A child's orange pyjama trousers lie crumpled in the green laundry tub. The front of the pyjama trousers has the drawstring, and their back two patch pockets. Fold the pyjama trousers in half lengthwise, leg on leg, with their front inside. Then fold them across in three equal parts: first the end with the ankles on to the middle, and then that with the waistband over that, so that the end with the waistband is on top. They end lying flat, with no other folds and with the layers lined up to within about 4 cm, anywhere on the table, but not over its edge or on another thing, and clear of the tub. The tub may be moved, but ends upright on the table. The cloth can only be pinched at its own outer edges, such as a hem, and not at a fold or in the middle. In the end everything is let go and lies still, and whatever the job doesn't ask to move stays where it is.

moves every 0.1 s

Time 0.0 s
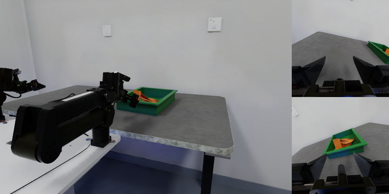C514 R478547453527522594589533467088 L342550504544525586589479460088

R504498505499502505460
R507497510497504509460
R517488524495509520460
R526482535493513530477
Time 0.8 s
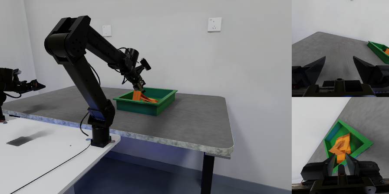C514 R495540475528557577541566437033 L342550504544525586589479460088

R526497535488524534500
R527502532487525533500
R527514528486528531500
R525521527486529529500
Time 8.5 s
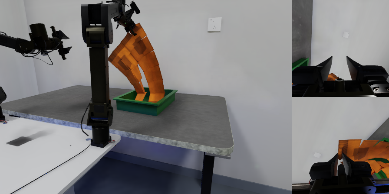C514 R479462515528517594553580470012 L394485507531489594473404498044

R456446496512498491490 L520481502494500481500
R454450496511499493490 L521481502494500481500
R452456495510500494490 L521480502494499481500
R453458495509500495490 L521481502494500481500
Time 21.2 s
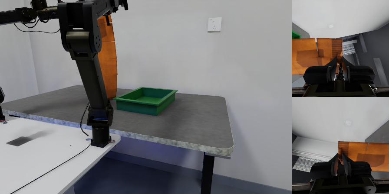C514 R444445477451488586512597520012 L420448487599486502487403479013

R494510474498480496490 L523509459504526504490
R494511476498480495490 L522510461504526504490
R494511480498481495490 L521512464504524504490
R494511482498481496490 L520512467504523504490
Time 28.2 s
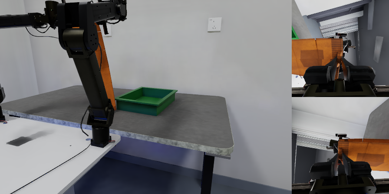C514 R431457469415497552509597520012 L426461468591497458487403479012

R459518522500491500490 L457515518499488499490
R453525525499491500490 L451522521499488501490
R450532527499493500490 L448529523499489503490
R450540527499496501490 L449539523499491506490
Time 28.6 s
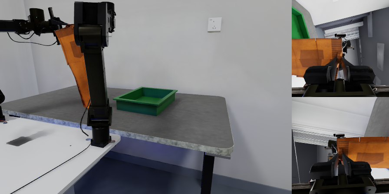C514 R411470478408499540506598517012 L406470477597499474493403479012

R453542526499498501490 L451544520499494508490
R455542525499498501490 L452546519499493512490
R455543525498498502490 L451547519499492515490
R455543525498498502490 L450548518499492517490
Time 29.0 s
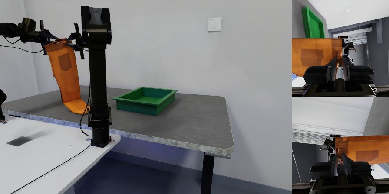C514 R395486486407500536505599514012 L389485485598511485508402479012

R454543524498497502490 L450550517498493518490
R454543524498498502490 L450549515498494519490
R455544524498499502490 L451548514498494519490
R456542525498499502490 L451548515498495520490
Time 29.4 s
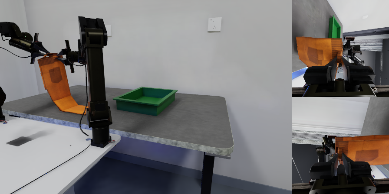C514 R374507495405500531503600509012 L367506495593538497537408487012

R456542526497500502490 L451547516498495521490
R455544525496501501490 L451547517497497521490
R455545525496502501490 L451546517497498520490
R462539522496503501490 L458540515496500516490
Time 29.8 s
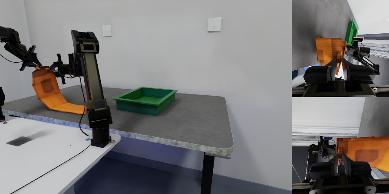C514 R357524504405501530502600504012 L348524503580560500560421492012

R468534519497504501490 L464534513496501513490
R483519511499503501490 L481519506497502507490
R495508505 L493507500499501503490
R501501504 L500499498
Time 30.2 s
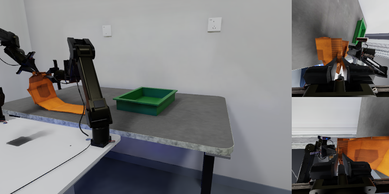C514 R350530507405501532502600502012 L341530506574568498567426492012

R501502504 L500499498
R501503503 L500499497
R501504503 L500499497
R501503502 L500499498
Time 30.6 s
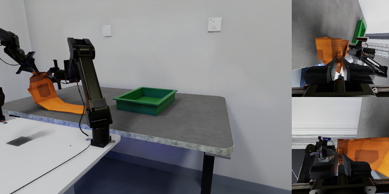C514 R351530508406500533501600503012 L341530505574568498567426493012

R500503501
hold
hold
hold
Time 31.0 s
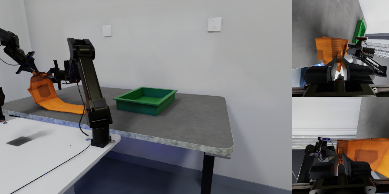C514 R351531508406501533502600502012 L341530505574567498567426493012

hold
R500500500500500500533
R500500500500500500533
R500500500500500500525
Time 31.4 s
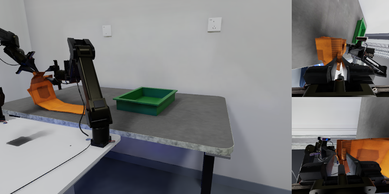C514 R351531508406501533502600502040 L341530505574567498567426493012

R500500500500500500506
hold
hold
hold
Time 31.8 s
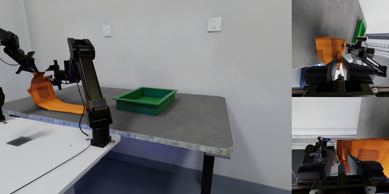C514 R351531508406501533502600502043 L341530505574567498567426493012

R508500497 L496503502
R516501494 L492505504
R534502487497500493500 L484513508500503501490
R546501479495500486500 L477518511500506503490
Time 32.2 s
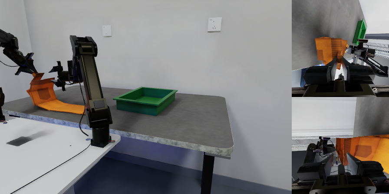C514 R360532505407507535507600499043 L337533508574567497567426493012

R550505475492500478500 L475523511499509506490
R548514474489500472500 L477523509500510507490
R547521472486499469500 L478523508500511507490
R548523471485500468500 L477523508500511507490
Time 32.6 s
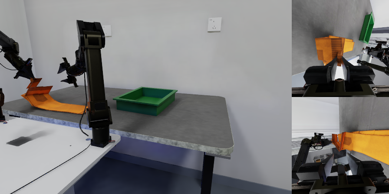C514 R378535496415541532538591486043 L328542512568573488571431485012

R550524472486500468500 L478523507499511507490
R552524472487500468500 L479523507499510507490
R553528475487499468500 L482523506500507507490
R554530476487499468500 L484523506501504506490
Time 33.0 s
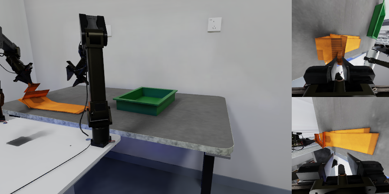C514 R396543488438575523569566472043 L321550515560578481575437478012

R555532478488499468500 L486522506501502506490
R556533478487499468500 L487523505501501506490
R551528480489499471500 L488521505501501505490
R546524482490499474500 L488520504501501505490
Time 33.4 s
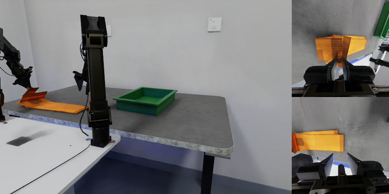C514 R415554481469595511588532466043 L316557517555582482578442476012

R533516486492499482500 L491515503500501503490
R524510490494499487500 L494511501500501503490
R512504493497499494500 L497506500
R506501495498500497500 L498503499
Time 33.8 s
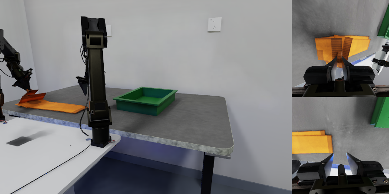C514 R422558479482598505592519465043 L314560518553583483579444475012

R504499496 L499502499
R504499496 L499502499
R503499496 L499502499
R503499496 L499502499
R502499497
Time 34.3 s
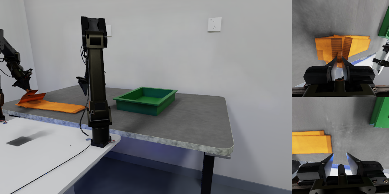C514 R422558479483598505592518465043 L314560518552583482580445475012

R501499498
hold
hold
hold
R494503503
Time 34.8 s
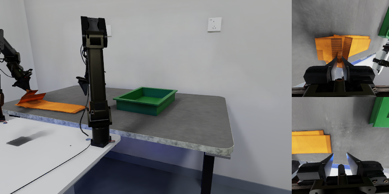C514 R423558478483598505592517465043 L314560518552583482580445475012

R488505505500500498500
R473513512499500496500
R461520517498500495500
R455524519497501494500
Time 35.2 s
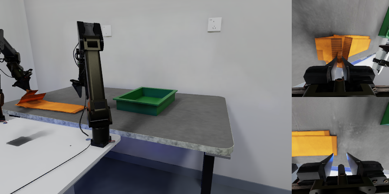C514 R411563484488599503593512466043 L314560518552583482580445475012

R456523519497501494500
R463522516497501494500
R468523513497502494500
R476522509497502494500
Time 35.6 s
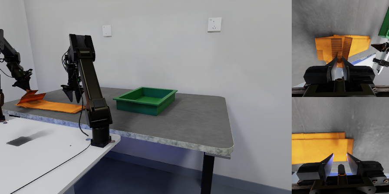C514 R396571491494600501594506466043 L314561518552583482580445475012

R482522507497501494500
R489520504498501495500
R492520503498501496500
R496518501
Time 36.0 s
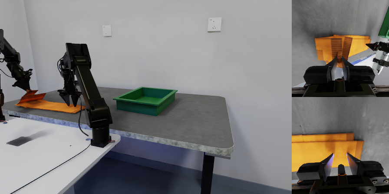C514 R391578493499600500594501465043 L314561518552583482580445475012

R499517499
R501513499
R501515499
R502514498
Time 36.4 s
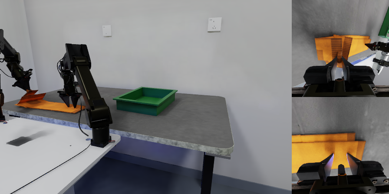C514 R391578493499600500594501465043 L314561518552583482580445475012

R502514498
R501514498
R502513498
R502514498
R501514498
R502513498
R502513498
R501514498
R502514498
R502513498
R502514498
R502514498
R502513498 L496500502
R502513498 L492500503
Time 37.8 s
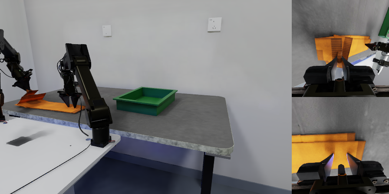C514 R391578493499600500594501465043 L313561518552583482580445476012

R502514498 L481499507
R502513498 L472499509
R501513498 L467500510
R502514498 L465500510
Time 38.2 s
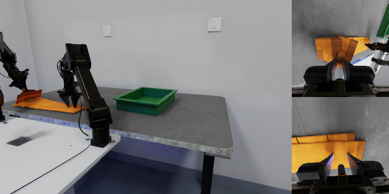C514 R391578493499600500594501465044 L306560521556581481578441478012

R502514498 L470501508
R502513498 L472502508503501505490
R503513497498500498500 L478503506503501506490
R503512497498500498500 L483504503502501506490
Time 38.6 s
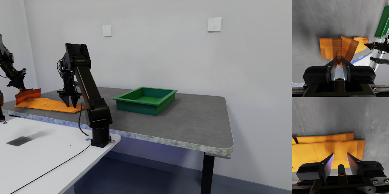C514 R390578493498600501594502465044 L302559523558579481576439478013

R503513497497500498500 L486504502502502506490
R503513497497500498500 L486504502502502506490
R503513497497500498500 L486504502502501506490
R503513497498500498500 L487504502502501506490
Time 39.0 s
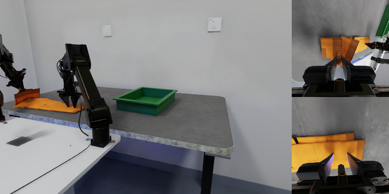C514 R390578493498600501594502465044 L300560523556581481577441477014

R503513497 L490503502502501504490
R503513497498500498500 L495501502
R504513497497500498500 L508497499499499496489
R504513497497500498500 L510497498499500496489
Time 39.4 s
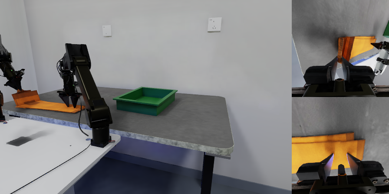C514 R390578493498600501594502465044 L296561524550585482581447475012

R503513497497500498500 L508498498499500496489
R503513497497501498500 L505498499
R504512497497501498500 L503499499
R503513497
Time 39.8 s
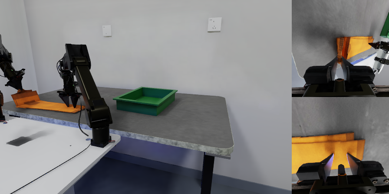C514 R390578493499600501594501465044 L298561524552583482579444475012

R503513497
R504513497
R503513496
R503512497
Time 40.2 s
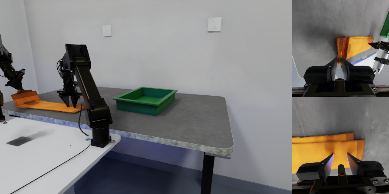C514 R390578493499600501594501465044 L298561524553583482579444475012

R503513497
R503513496
R504512496
R504505496498500499500
R504498496
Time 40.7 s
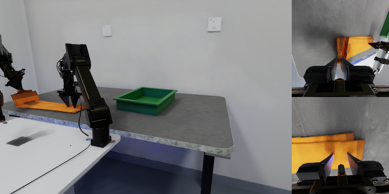C514 R390578493499600501594502465044 L298561524553583482579444475012

R511488493499500501500
R518478490499500504500
R533475483502500509500
R541477481505500513500
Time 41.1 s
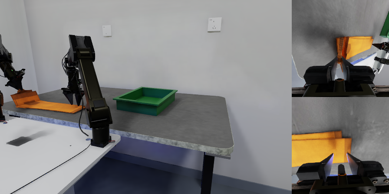C514 R401573487493600500593506464044 L298561524553583482579444475012

R531484487505499512500
R517489494505498509500
R504495498503498506500
R499496500502499503500
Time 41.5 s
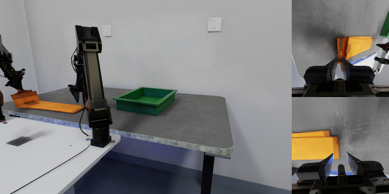C514 R408570484485599503592515464044 L298561524553583482579444475012

R497496502
R497496501
R497496501
R497496501
R498496501
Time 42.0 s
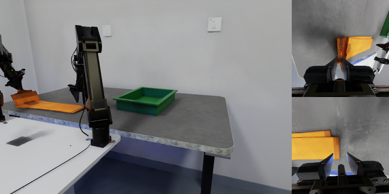C514 R408570484485599504592516464044 L298561524553583482579444475012

R499497500
hold
hold
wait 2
R497507501
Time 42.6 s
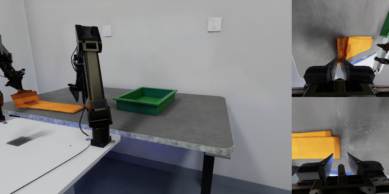C514 R408569484484599505592517465044 L298561524553583482579444475012

R494514502500499500500
R493523502
R494527501
R496523501
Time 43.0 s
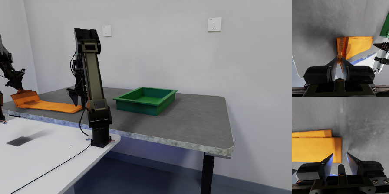C514 R406575484484599504593517466044 L298561524553583482579444475012

R498518501
R500512501
R500509500
R501506500
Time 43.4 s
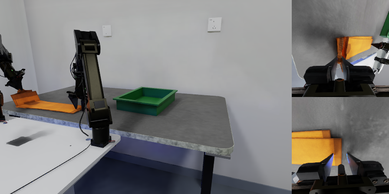C514 R405579485483598505593517467044 L298561524553583482579444475012

R501505500
R501505500
R501505500
R501505500
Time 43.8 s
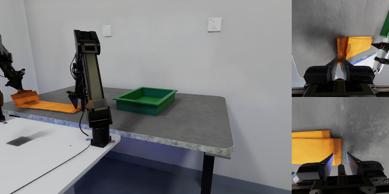C514 R405579485483598505593517467044 L298561524553583482579444475011

R501506500
R501505500
R500505500
R500505500
R501504500
R501505500
R500505500
R500505500
R501498500
R501491500
R501492499
R501494499
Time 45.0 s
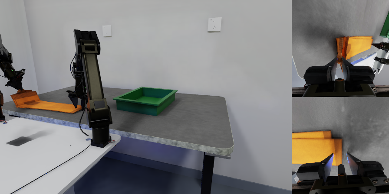C514 R405578485483598505593518466044 L298561524553583482579444475011

R501496499
R501496500
R501496500
R501496499
